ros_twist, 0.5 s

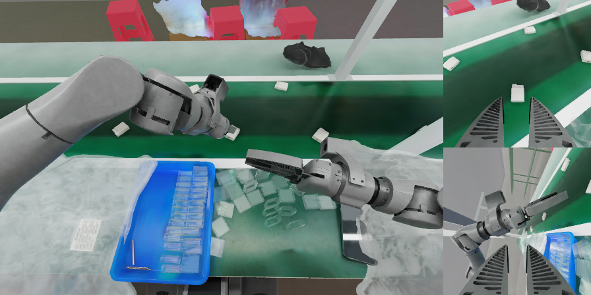R 524 -118 201, 28 96 2, 17 -3 -99, 36. L 693 -53 105, 50 -28 -82, -50 -87 -1, 54. Camera 317 -57 585, 52 2 -85, 2 -100 -2

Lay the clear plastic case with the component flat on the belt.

right_twist: {linear: {x: 0.000, y: 0.000, z: 0.000}, angular: {x: 0.00, y: 0.00, z: 0.00}}
right_gripper: {position: 0.037}
left_twist: {linear: {x: 0.000, y: -0.001, z: -0.001}, angular: {x: 0.00, y: 0.00, z: 0.00}}
left_gripper: {position: 0.055}
